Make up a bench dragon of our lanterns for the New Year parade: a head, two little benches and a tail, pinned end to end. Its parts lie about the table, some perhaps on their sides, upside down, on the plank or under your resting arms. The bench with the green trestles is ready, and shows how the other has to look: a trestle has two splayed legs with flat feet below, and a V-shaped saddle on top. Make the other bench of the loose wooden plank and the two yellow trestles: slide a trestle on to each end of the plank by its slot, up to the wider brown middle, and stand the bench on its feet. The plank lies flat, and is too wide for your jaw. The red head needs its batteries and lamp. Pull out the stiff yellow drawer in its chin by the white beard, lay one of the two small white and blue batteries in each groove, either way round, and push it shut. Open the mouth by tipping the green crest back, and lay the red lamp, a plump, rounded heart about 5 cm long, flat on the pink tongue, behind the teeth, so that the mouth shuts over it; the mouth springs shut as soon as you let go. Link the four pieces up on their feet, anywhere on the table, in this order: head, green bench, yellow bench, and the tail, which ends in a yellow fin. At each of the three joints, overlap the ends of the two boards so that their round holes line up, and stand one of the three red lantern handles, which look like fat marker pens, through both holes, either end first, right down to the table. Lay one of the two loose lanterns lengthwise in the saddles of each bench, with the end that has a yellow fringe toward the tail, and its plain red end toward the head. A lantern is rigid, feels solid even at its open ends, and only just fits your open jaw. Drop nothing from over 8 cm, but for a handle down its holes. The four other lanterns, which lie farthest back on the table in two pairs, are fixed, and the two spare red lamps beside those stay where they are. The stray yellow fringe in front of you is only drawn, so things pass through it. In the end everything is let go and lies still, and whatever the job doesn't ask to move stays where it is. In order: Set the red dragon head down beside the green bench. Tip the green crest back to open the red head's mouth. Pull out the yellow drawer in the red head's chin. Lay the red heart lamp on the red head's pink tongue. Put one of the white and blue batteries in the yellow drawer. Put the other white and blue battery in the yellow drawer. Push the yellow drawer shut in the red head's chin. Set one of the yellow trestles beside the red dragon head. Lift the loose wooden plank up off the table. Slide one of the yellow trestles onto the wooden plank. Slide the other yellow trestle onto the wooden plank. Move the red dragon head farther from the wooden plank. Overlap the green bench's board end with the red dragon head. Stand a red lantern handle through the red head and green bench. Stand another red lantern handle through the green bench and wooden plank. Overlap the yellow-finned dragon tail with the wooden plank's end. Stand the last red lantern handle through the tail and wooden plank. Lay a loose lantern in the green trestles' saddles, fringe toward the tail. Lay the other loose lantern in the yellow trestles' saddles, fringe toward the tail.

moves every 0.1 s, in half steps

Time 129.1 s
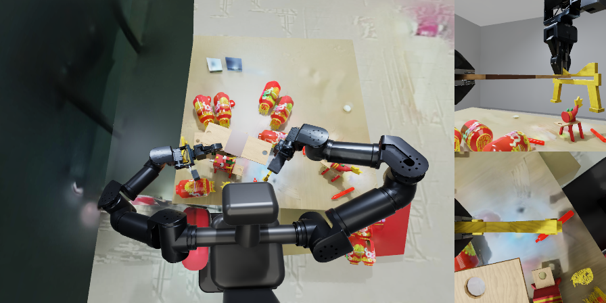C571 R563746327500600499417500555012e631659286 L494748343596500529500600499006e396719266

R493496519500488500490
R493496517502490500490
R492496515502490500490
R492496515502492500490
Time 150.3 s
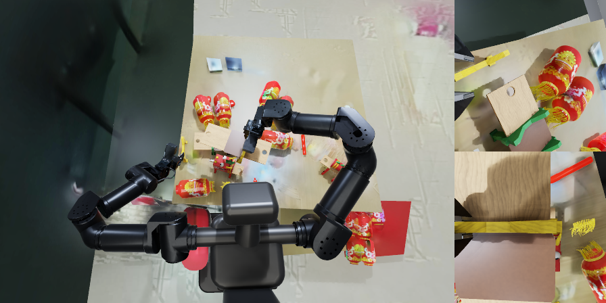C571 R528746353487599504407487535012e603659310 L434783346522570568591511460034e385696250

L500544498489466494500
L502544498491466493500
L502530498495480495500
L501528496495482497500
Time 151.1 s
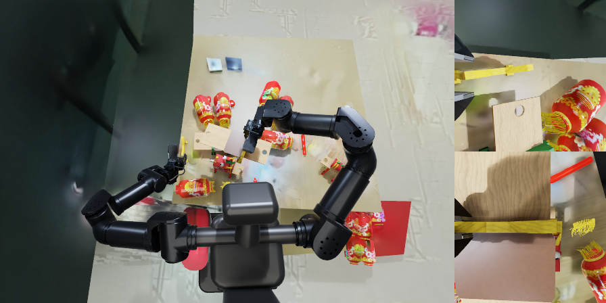C571 R528746353487599504407487535012e603659310 L434795346503575566600502494034e388707254

L500516498498488498500
L499518496498488498500
L500518498497488496500
L500520498495488497500
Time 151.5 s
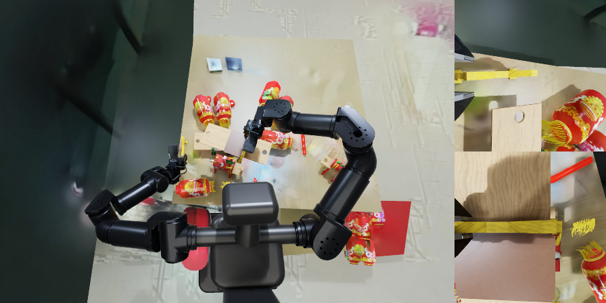C571 R528746353487599504407487535012e603659310 L434798346498576565600500503034e389710254

L500518498498488498500
L500510498500492500500
L499508496
L500504498
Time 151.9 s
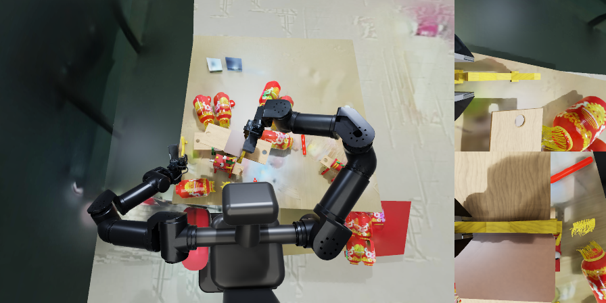C571 R528746353487599504407487535012e603659310 L434799346496576564600500507034e390712255

hold
L500504498
L500504498
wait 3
L498520514
L499538531
L499540535
L497534533
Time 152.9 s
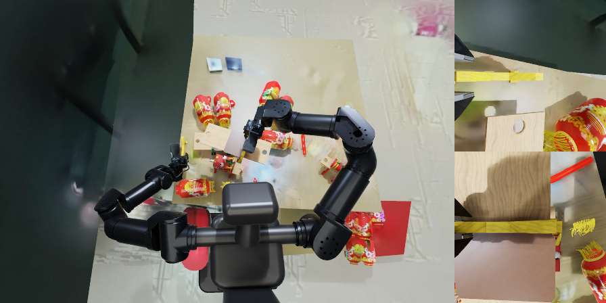C571 R528746353487599504407487535012e603659310 L433806351496577564600500507034e393718258

L498524525
L499516516
L499506508
hold
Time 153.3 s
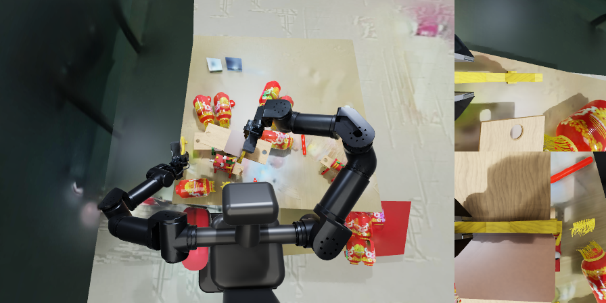C571 R528746353487599504407487535012e603659310 L433809354495577564600500508034e395720259

L500498502500500500465
L500498502500500500465
L500498502500500500478
L500498502500500500489
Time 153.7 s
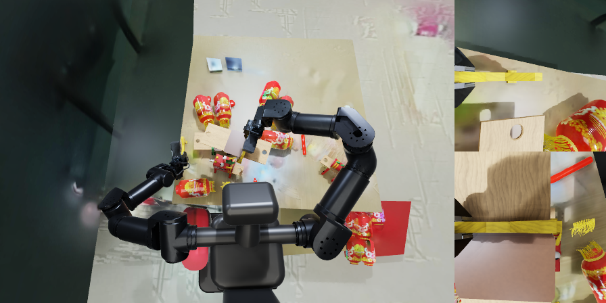C571 R528746353487599504407487535012e603659310 L433809354495577564600500508012e395719259

L500498502500500500489
L500500500500500500489
L504462499500504500490
L508426501500508498490
L520394509502514498490
L533386507500520500490
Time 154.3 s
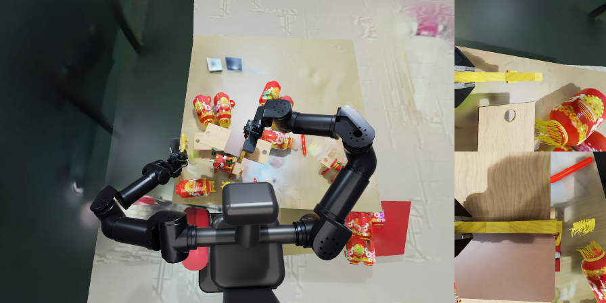C571 R528746353487599504407487535012e603659310 L437795353501578562600499500012e391713259

L550384506502522500490
L554384510504522499490
L560388507504522497490
L558388509504522497490
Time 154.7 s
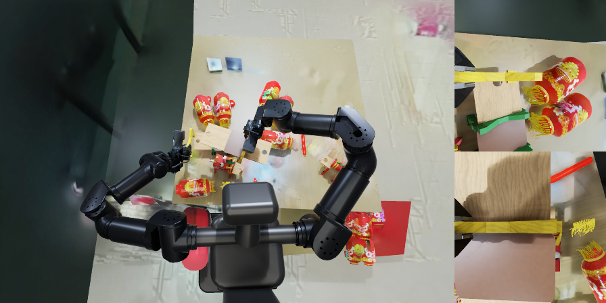C571 R528746353487599504407487535012e603659310 L448774353512578561599497484012e389705261

L560390507504522499490
L560388509506522499490
L564388508506522497490
L562388508506522497490
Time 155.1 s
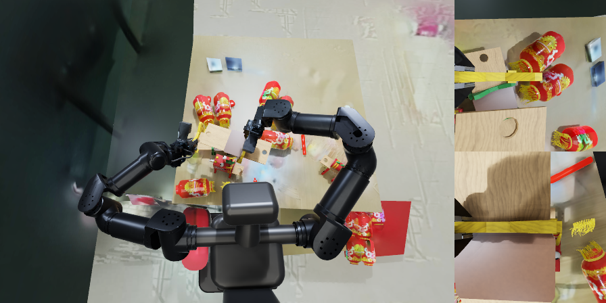C571 R528746353487599504407487535012e603659310 L460753353522578558595496469012e390702266

L538430508506512499490
L509470509506504499490
hold
hold
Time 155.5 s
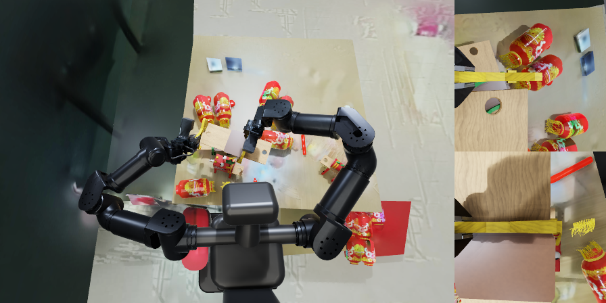C571 R528746353487599504407487535012e603659310 L464747354525576559594496465012e390701269

hold
hold
L504500497500496500490
L509502494498492500490
L515504492498494500490
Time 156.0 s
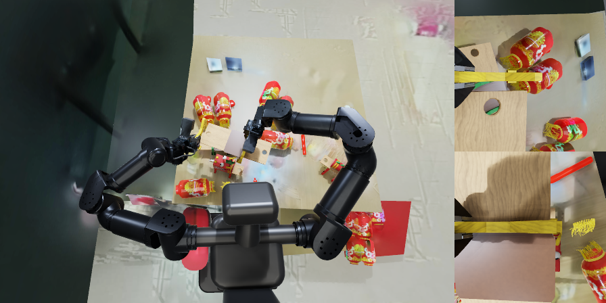C571 R528746353487599504407487535012e603659310 L464746354522577560595497469012e391702269

L517502491
L515502494
L515502496
L515502494
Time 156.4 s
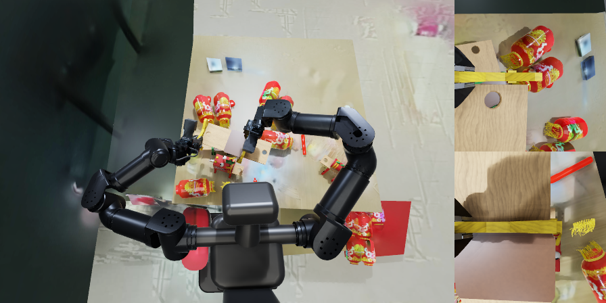C571 R528746353487599504407487535012e603659310 L466747353522577560595497470012e392703270

L515500496
L516500497
L512500498
L512500496500504498490
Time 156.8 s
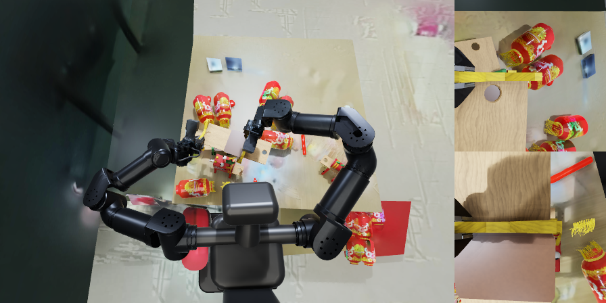C571 R528746353487599504407487535012e603659310 L468747352522577560595496469012e392704271

L514500496
L514498496500504500490
L515498494
L515500494500504500490
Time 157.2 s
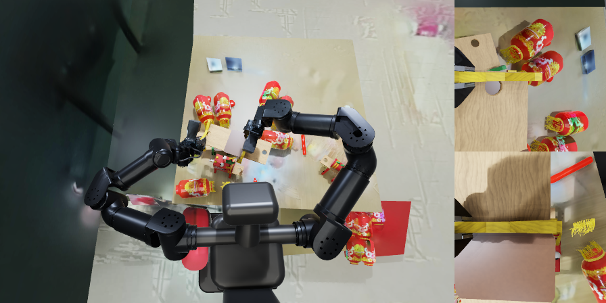C571 R528746353487599504407487535012e603659310 L470746351523577560594497467012e393704272

L515500494500506498490
L510500496
L504500499
hold
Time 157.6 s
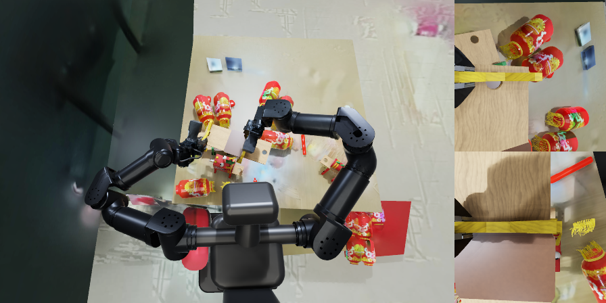C571 R528746353487599504407487535012e603659310 L472747351525577559594496465012e393705273

hold
L527498492
L550498482
L565498475
L563498476
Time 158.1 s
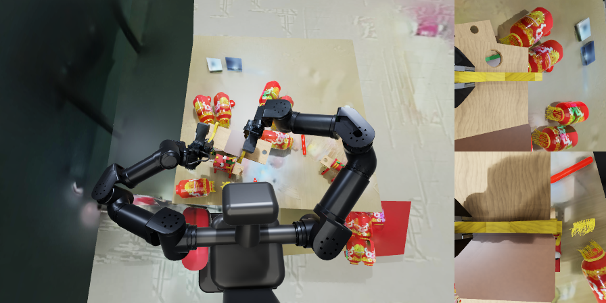C571 R528746353488599504407487535012e603659310 L481746348525577559594496466012e397708277

L559498476
L551498480
L542498485
L533498489
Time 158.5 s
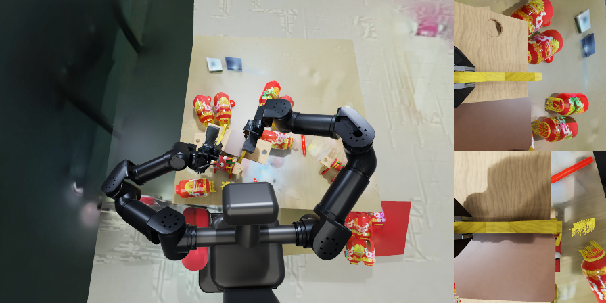C571 R528746353488599504407487535012e603659310 L490746344525577559594496465012e402712282

L527498490
L521498491
L519500493
L515500494
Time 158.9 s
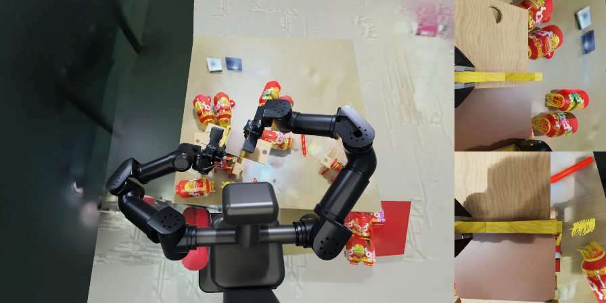C571 R528746353488599504407487535012e603659310 L494746343525577559594496465012e404714284

L512500496e501490508
L510498496e500486510
L510498496
L511500494
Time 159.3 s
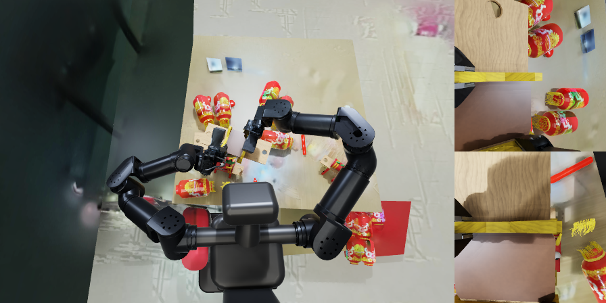C571 R528746353488599504407487535012e603659310 L496746342525577559594496465012e405713285

L510500496
L508498497
L506498497
L506498497
L506498497
L506498497
L506498497
L506498497
L504500499
L504500499500500500518
L504498497500500500518
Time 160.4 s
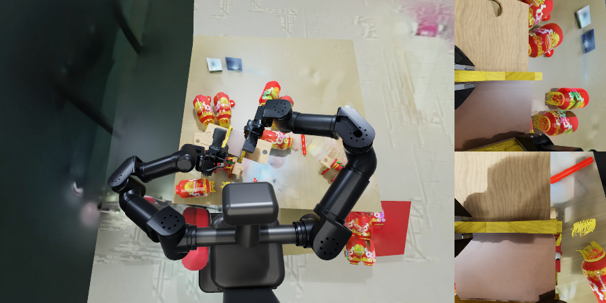C571 R528746353487599504407487535012e603659310 L497745342525577559594496465020e405713286

L504498497500500500515
L496502503
L496502503
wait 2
L492482487
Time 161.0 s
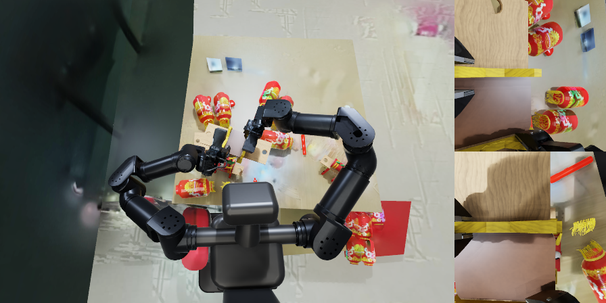C571 R528746353487599504407487535012e603659310 L497745341525577559594496465029e405713286

L485464472
L485448468
L485444468
L491426481e481442507
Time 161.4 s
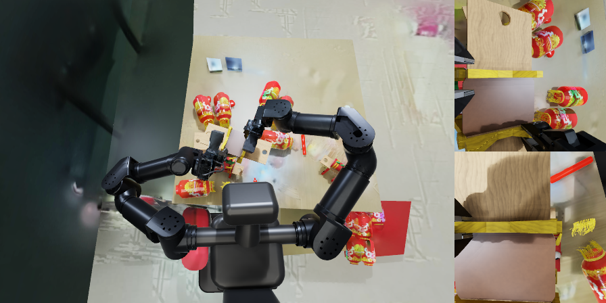C571 R528746353487599504407487535012e603659310 L494735334525578558594496465029e402708285

L497412494e487428520
L497438505
L499476504
hold
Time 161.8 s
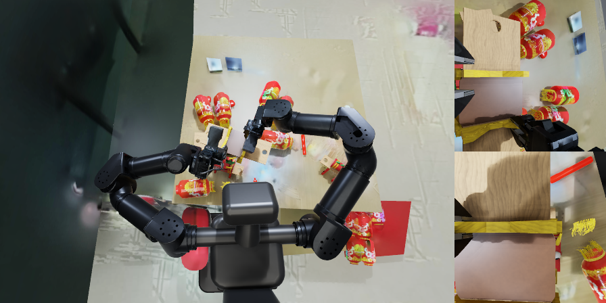C571 R528746353487599504407487535012e603659310 L494726334525577559594496465029e401700287

hold
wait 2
R503498504e504502499
R512496514503498506490e517506493
R529494530508494513490e538514486
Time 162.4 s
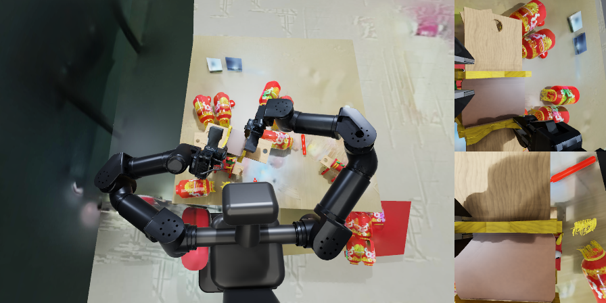C571 R529745354485599506407484532012e605660309 L494726334525577559594496465029e401700287

R553496540511492517490e557522477
R575498541513490516490e570528467
R597502535513490516490e576534457
R617512524510490515490e581538447
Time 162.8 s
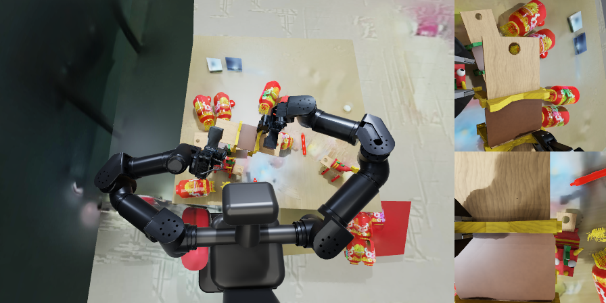C571 R545745361473595513406471519012e618665302 L494726334525577559594496465029e401700287

R637522509508492511490e581542438
R652534488505492507490e578542431
R661544466501494504490e571542426
R661550446494496501490e563540423
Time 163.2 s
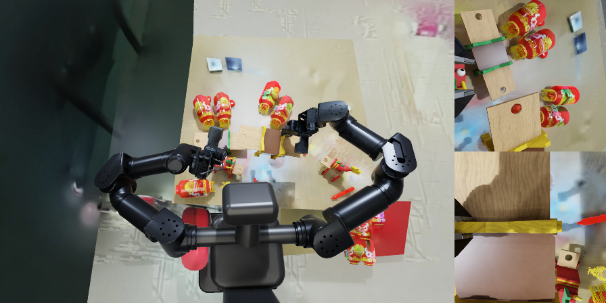C571 R575752357469594513406467510012e633673289 L494726334525577559594496465029e401700287

R651552431490498500490e553536425
R636550424488500500490e542532431
R611542424488502500490e533526438
R583532436490502500490e523518452
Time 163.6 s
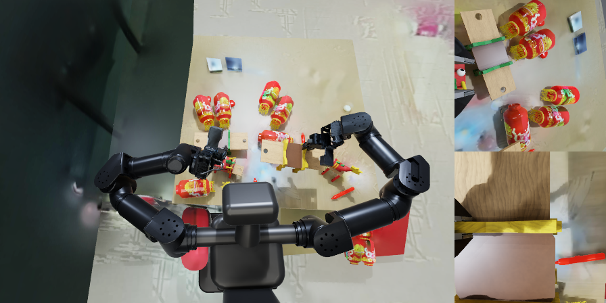C571 R601761342470595505405470511012e641679276 L494726334525577559594496465029e401700287

R548520460494502499490e514510471
R520510483e504506489
R505504495
hold
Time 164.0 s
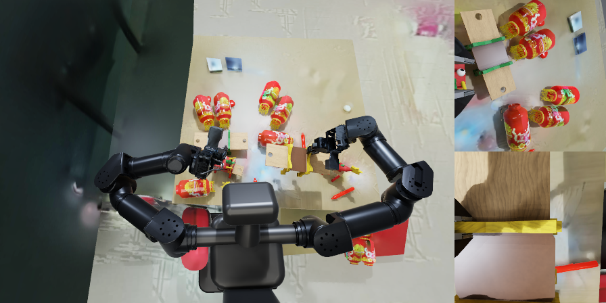C571 R605763339471595504405470512012e642680273 L494726334525577559594496465029e401700287

hold
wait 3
R500512498
R500524498
R500530498
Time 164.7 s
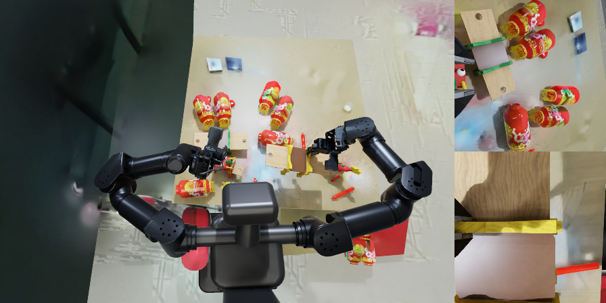C571 R606766339470595504405470512012e642680273 L494726334525577559594496465029e401700287

R498532498
R498532498
R498532498
R498532498
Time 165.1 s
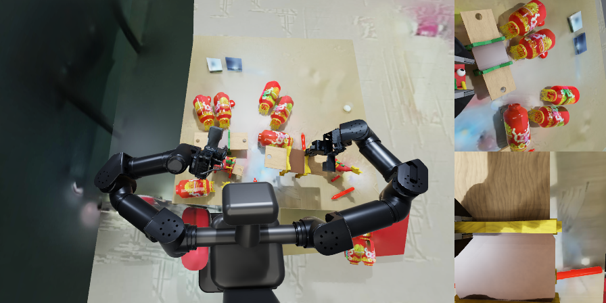C571 R605771339470595504405470512012e642681275 L494726334525577559594496465029e401700287

R500522498
R500522498
R500528500
R498532498
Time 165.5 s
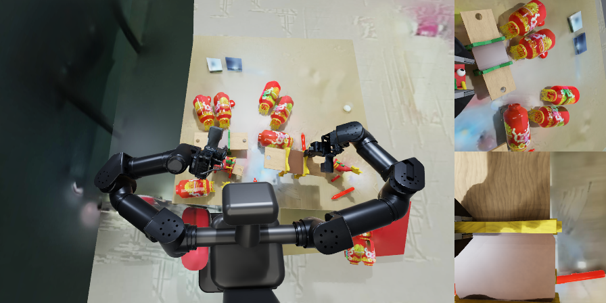C571 R605776339470595504405470512012e641682276 L494726334525577559594496465029e401700287

R499532496
R499532496
R500532498
R498530498
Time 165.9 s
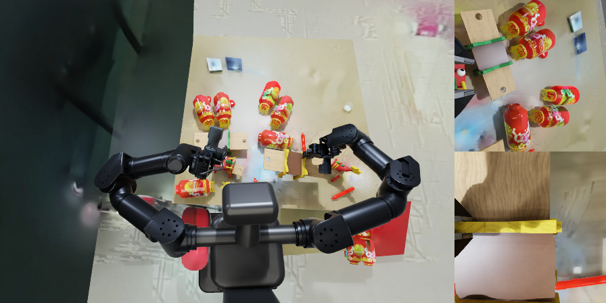C571 R605782339470595504405470512012e640684278 L494726334525577559594496465029e401700287

R498522498
R500520498
R500522500
R500522498
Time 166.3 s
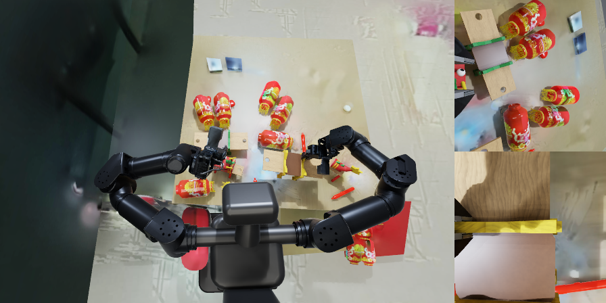C571 R605786339470595504405470512012e640685279 L494726334525577559594496465029e401700287

R500520498
R500518498
R500516498
R498514498
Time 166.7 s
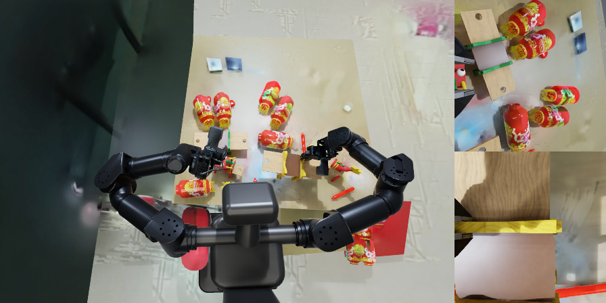C571 R605789338470595504405470512012e639686280 L494726334525577559594496465029e401700287

R498512500
R500512500
R500512500
R500510498
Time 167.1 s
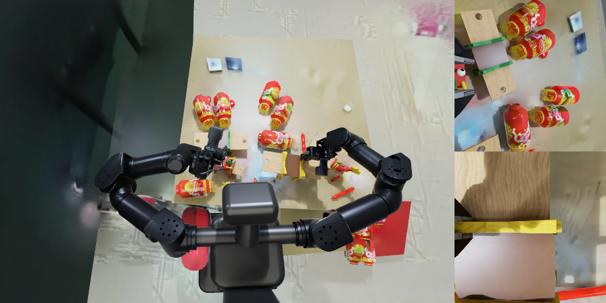C571 R605791338470595504405470512012e639686281 L494726334525577559594496465029e401700287

R500510498
R500508500
R498508500
R498508500
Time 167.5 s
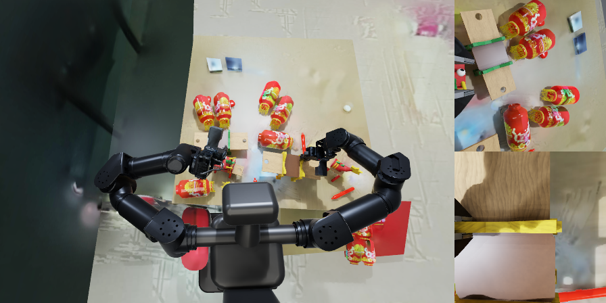C571 R605792338470595504405470512012e638687281 L494726334525577559594496465029e401700287

R500508500
R500508500
R500508500
R500508500
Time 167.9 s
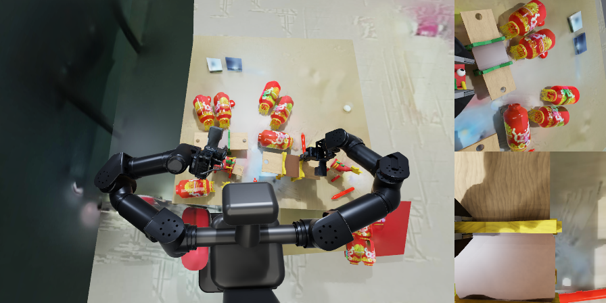C571 R605794338470595504405470512012e638687282 L494726334525577559594496465029e401700287

R500508500
R498508500
R498508498
R500506498
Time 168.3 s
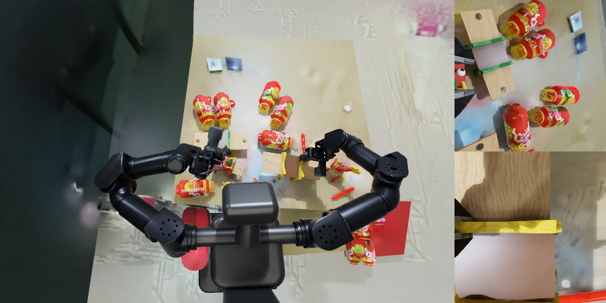C571 R605795338470595504405470512012e638688282 L494726334525577559594496465029e401700287

hold
hold
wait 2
L497528505496516503508
L491556508493530507508
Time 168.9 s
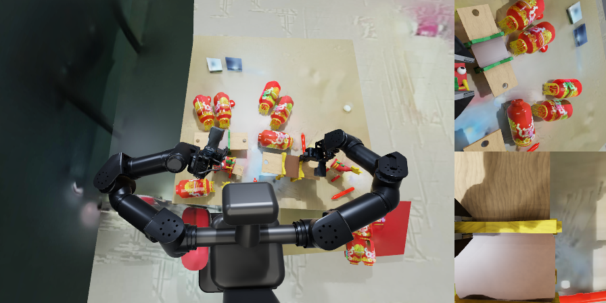C571 R605795338470595503405470512012e638688282 L494729334529578556590497457034e400700287

L482568511492530511507
L483566509491530509500
L485558508493526507508
L485554508495524507507
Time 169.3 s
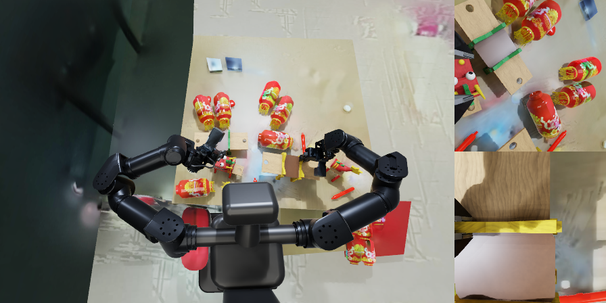C571 R605795338470595504405470512012e638688282 L492740336535581546580500440041e399701285

L489550506495522505512
L491544506495522505509
L491552508495528505506e504506501
L489562510494532503500
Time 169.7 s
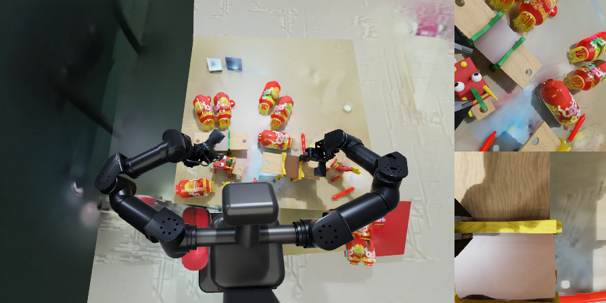C571 R605795338470595504405470512012e638688282 L489752337541584535564501423053e400702285

L489558506494528503508
L492548501496524503508
L492550501496526503509
L492556499496528501506
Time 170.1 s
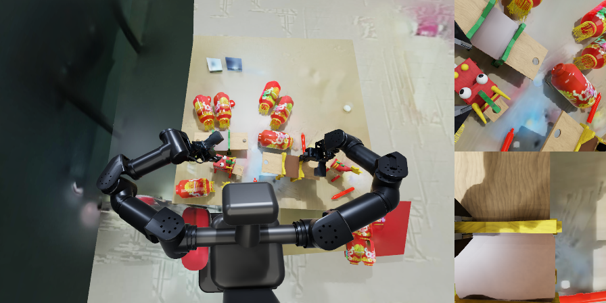C571 R605795338470595504405470512012e638688282 L487762339546585525547500412063e400705284

L490558500496530501507
L488560498496530501505
L488556500496526501511
L488552500496522501509
